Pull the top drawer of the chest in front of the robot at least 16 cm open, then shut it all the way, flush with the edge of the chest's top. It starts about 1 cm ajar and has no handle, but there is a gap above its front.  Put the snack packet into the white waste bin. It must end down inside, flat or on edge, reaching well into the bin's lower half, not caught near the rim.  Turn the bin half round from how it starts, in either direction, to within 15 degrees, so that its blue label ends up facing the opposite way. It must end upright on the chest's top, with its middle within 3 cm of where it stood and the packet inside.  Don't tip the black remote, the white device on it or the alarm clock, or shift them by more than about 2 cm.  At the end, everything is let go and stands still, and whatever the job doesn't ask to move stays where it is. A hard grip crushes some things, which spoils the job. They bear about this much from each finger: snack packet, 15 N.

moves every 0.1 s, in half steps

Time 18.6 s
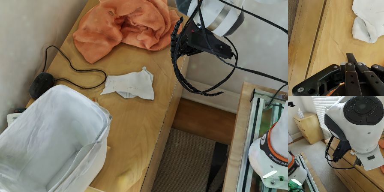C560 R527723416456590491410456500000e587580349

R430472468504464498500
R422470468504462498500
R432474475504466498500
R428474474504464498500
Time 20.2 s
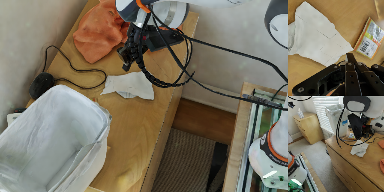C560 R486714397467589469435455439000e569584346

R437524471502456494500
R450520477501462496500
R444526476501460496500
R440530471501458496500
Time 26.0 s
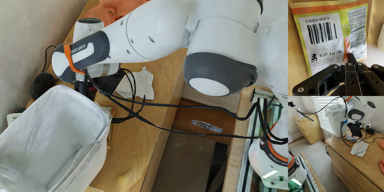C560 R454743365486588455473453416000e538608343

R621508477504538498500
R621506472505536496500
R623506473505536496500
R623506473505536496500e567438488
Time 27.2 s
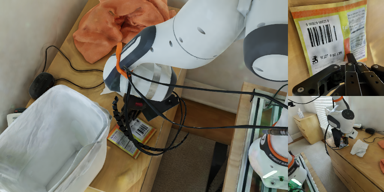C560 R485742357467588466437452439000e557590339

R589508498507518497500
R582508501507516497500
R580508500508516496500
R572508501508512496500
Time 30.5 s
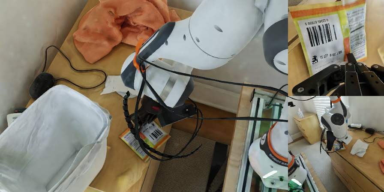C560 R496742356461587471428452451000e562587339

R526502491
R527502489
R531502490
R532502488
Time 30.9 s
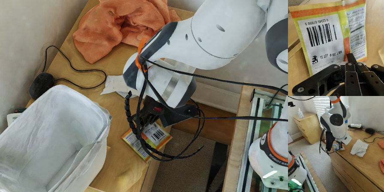C560 R498742356461587471427451451000e563586339

R534502490
R528502491
R523502492
R518502495
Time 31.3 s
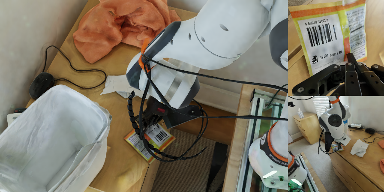C560 R500742355461587471427451451000e564586339

R515500496
R500500500500500500500
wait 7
R500472500
R500442500
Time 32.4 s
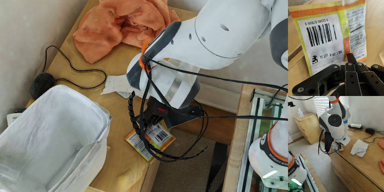C560 R500742355462587470427452451000e566585339

R506424502
R511408505499500504500
R526418508490496518514
R542432512481492528507
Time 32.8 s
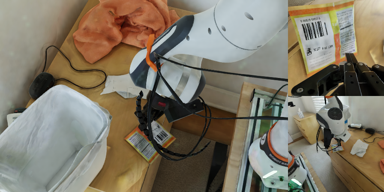C560 R501734355461586468429450451007e574582339

R557452515471488536511
R566468521466484542500
R567476522466484545512
R564482523468482543506
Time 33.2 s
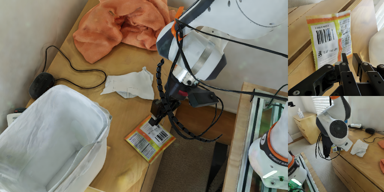C560 R510730357449571452443430457018e579581345

R563488522469482542512
R560496522469480542506
R559502524470480540513
R559508531470480540509
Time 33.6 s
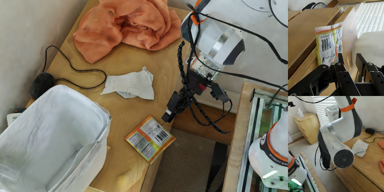C560 R520727359440549437463413467030e574585355

R550522533471482538511
R546534532471482536505
R532554524474486531500
R519566518477488526500
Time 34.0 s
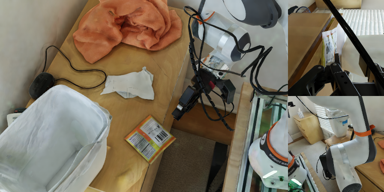C560 R527730362437529428480404479038e562598370

R508566510480490522500
R500558507482492519500
R496546509486494517500
R494536513490496515500
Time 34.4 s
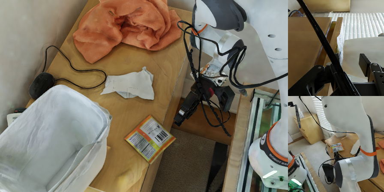C560 R528738361437518424487402488038e554612381

R493526514492498512500
R493520514495498511500
R493518514495500511500
R493516514495500511500
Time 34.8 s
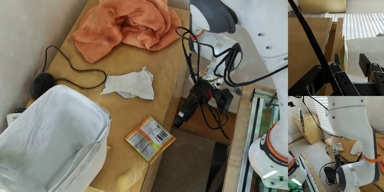C560 R528742361437513423490401492038e552619385

R494514513495500511500
R494510513499500509500
R494504513500500507500
R494500513501500506500
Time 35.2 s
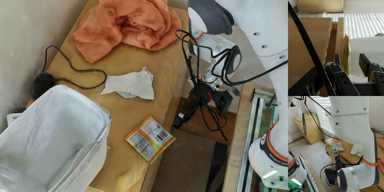C560 R528744361437510423492401494038e552623387

R494496513501500506500
R494494513501500506500
R495496511
R498498506
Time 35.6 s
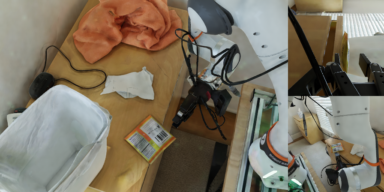C560 R527743363437509423494400493038e552623387

hold
hold
hold
hold
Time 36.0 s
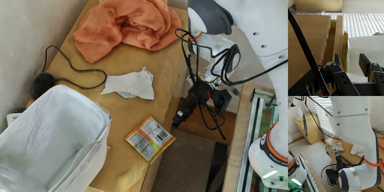C560 R527743363436509423494400494038e551624387

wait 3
R489500488
R478500475
R469500464
R460500455
R467502463
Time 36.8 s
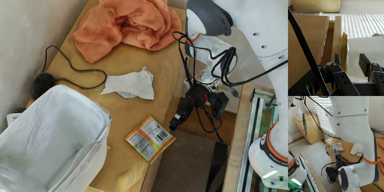C560 R524743359437506422496400495038e550624386

R470502462
R474504467505502496500
R474504470505504496500
R480504476506504495500
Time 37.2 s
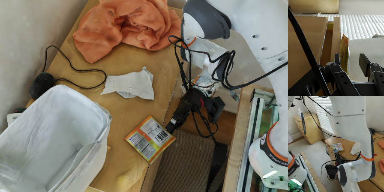C560 R521743355437505422497400496038e548624385

R480504479506504495485
R482502480506502495485
R482500480508502496488
R480500479508502496500
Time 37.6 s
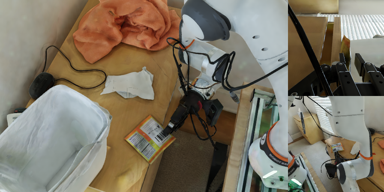C560 R519743353437505422497400496023e548624384

R479500478508504496500
R482500480506504495500
R487500484506502495500
R491502489506502495500
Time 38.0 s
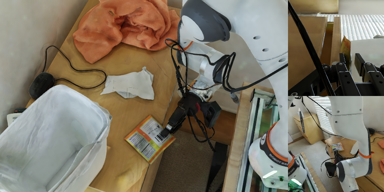C560 R518743351437505422497400496023e547624383

R491502492506502495500
R493502493506504495500
R493502493506504495500
R495498494506502495500
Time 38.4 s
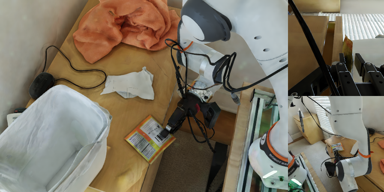C560 R517744351437507423495400495023e547623382

R496496495
R497496498
hold
hold
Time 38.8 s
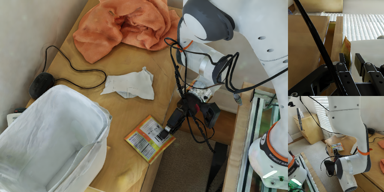C560 R517743350437509423495400492023e547620381

hold
R501504503
R501504503
R501504503
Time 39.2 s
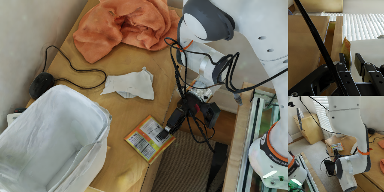C560 R517743350437509423494400493023e547620381

R501504503
R501504503
R501504503
R501504503
R501504503
R501504503
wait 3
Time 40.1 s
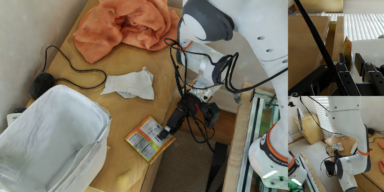C560 R517744350437510423494400493023e547621381

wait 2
R500496500
R500496500
R501496498499500502494
R501496498499500502494
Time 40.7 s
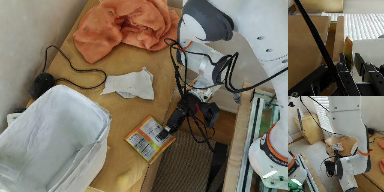C560 R517744350437510423494400493020e547621381

R501496498499500502495
R501496498
hold
hold
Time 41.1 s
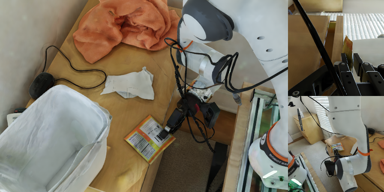C560 R517743350437509423494400493017e547621381

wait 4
R501500498500500500493
R501500498500500500493
R501500498500500500494
hold
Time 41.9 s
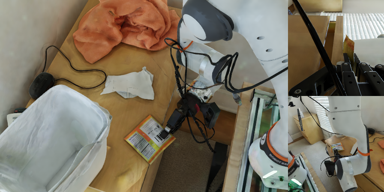C560 R517743350437509423494400494010e547621381

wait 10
R500498500500500500505
R500498500500500500505
hold
hold
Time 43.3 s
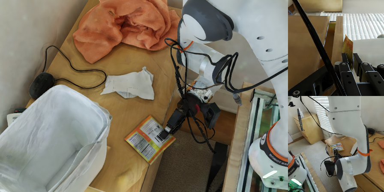C560 R517743350437509423494400494015e547621381

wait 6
R499500502502500501494
R499500502502500501494
R499500502500500500495
hold
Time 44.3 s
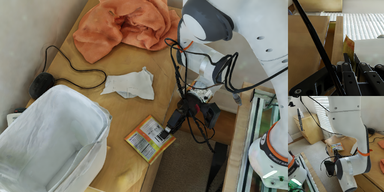C560 R517743350436509423494400493009e548620381

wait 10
R503454507504500498500
R506408512506500495500
R511366515510500492500
R514338515512500489500
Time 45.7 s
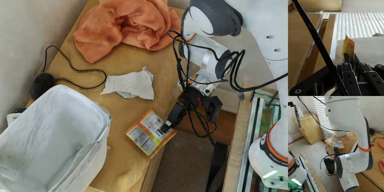C560 R517734353436510424493401492009e553611377

R513326506515498489500
R512328501516498487500
R509332494521496483500
R507336493524492480500
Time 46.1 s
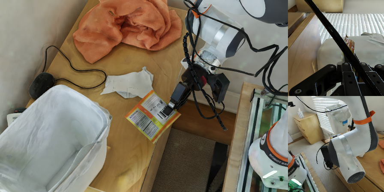C560 R518710357439519423488402486009e572589362

R504336491529488479500
R498334492533486477500
R496336492534486475500
R495338494536486476500
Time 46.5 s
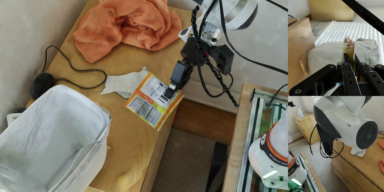C560 R518686357449536422478407471009e601578343

R492344494536484476500
R490348498536484476500
R485356504535482473500
R482358505534482472500
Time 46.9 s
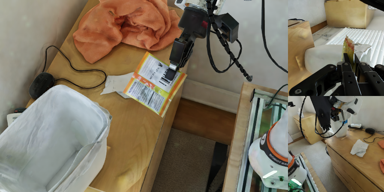C560 R517663357460554426471416454009e621579329

R472372498532480471500
R461384490531478473500
R443406480533472477500
R429424473535468481500
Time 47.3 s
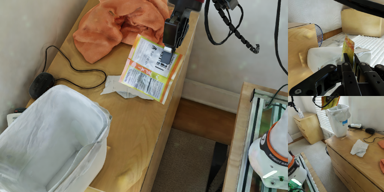C560 R513645355473570434468429438009e623580326

R416446466534466482500
R407464462532466486500
R417480469526470487500
R412490468525470488500
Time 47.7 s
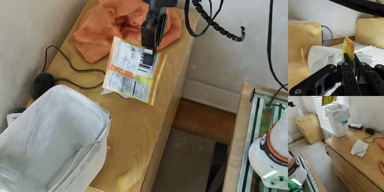C560 R503638349486581443475442423009e617578328

R410494469524470490500
R409496466524472490500
R402494462526472491500
R400494458527470492500
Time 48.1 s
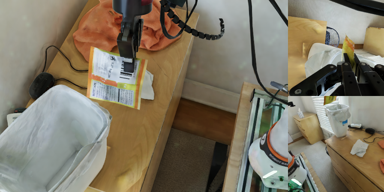C560 R493637344495588453483453413009e607577331

R402494459526472494500
R398494458526472494500
R394494456527472492500
R398496458525472493500
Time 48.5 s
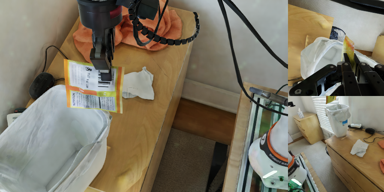C560 R482636338502594466494466406009e596577333

R395496454526472491500
R395494451526470491500
R401494453526472491500
R399494449526472491500
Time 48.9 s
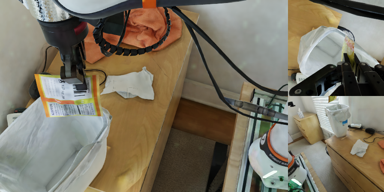C560 R470634332508598480506480402009e583579334

R399494449524472490500
R402496452523474492500
R420500461515480493500
R427502464513484495500
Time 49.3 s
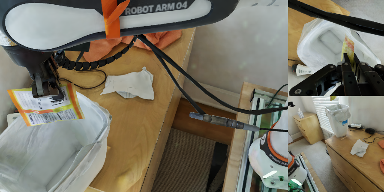C560 R460633327511599492516490402009e570583333

R436502470512484494500
R443500470511486495500
R447502468509486494500
R454504468508488496500
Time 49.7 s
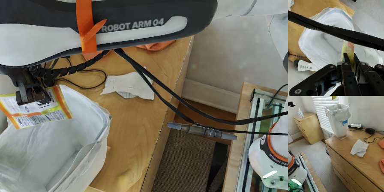C560 R455632325513599499521496402009e562587333

R457506470508488496500
R462506471505490496500
R463506472505490496500
R463508472505490496500
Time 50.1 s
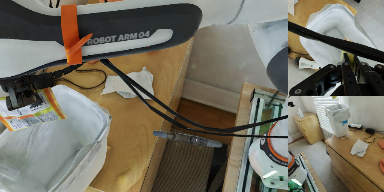C560 R451631324514599502523499403009e556590332

R468510473504490498500
R474512475502492497500
R479512478501492498500
R484510481499494497500
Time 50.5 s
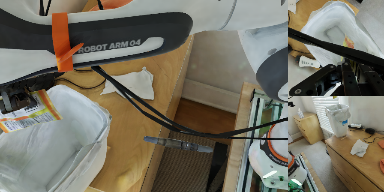C560 R449631323514599504525500403009e553593331

R486510481499494497500
R488510482499494497500
R487512484501494498500
R491510489
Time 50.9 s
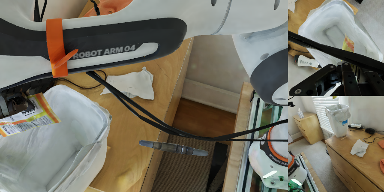C560 R448632321515599504526500403009e551594330

R495506494
hold
R502496504
R504494505
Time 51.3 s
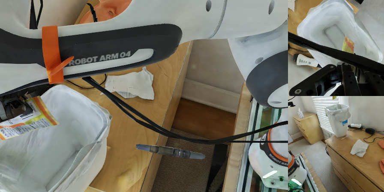C560 R447633320515599505527501404009e549595330

R505496503
R503500502
R503500502
R503500502
R503500502
R503500502
R503500502
R504500501
hold
R504500501
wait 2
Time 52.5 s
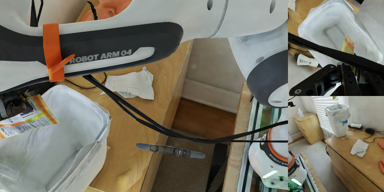C560 R447632321515599505527501404009e550595330

hold
hold
hold
hold
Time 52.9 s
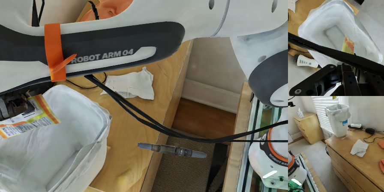C560 R448632321515599505527501404009e550594330

R496502499
R496502499
R497530498503502495500
R498560496507504490500
R496586495510506485500
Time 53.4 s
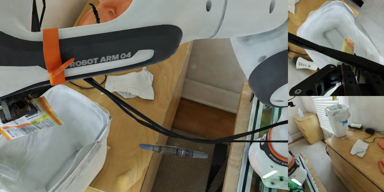C560 R449636321519598506527500404009e550595330

R492574494511506488500
R487580494512508489500
R487584494514508487500
R487592494515510486500
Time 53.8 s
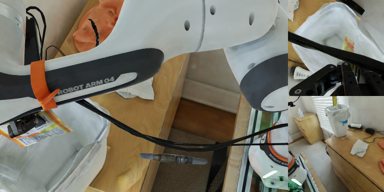C560 R450648321527596510526503403009e547597329

R486572495513508492500
R486576495511506495500
R486580495507506500500
R491588496507506500500
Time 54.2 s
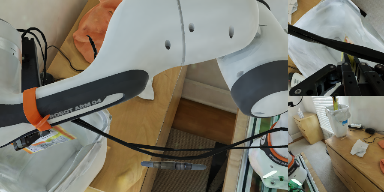C560 R449659320531594512525504403009e545600328

R492568497506506502500
R495572497504504501500
R495576497503504502500
R496588495503504502500
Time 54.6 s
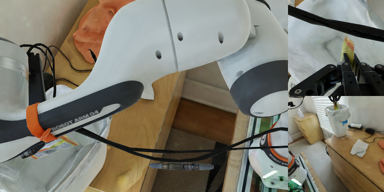C560 R448671321531594513525505403009e544600328

R496568495503504502500
R497572493503504502500
R496576492503504502500
R496588492503504502500
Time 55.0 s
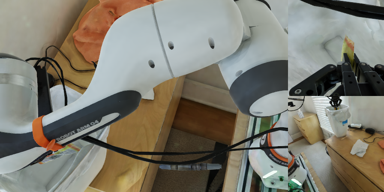C560 R449682321531594513525505403009e544600328

R496570492503504502500
R493576493503506502500
R491576492502506504500
R488576492502504504500
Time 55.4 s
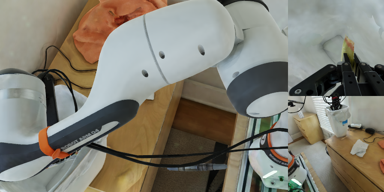C560 R449692321531594513525505403009e544600328

R490572490
R490552490
R490542490503504502500e484516501
R488536489503506502500e486516503
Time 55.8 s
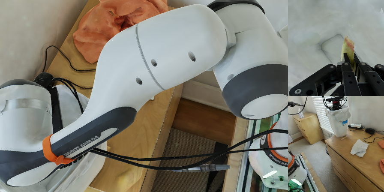C560 R450700321531594513525505403009e542602329

R487534491503504502500
R487528491502504504500
R486526493
R487524494
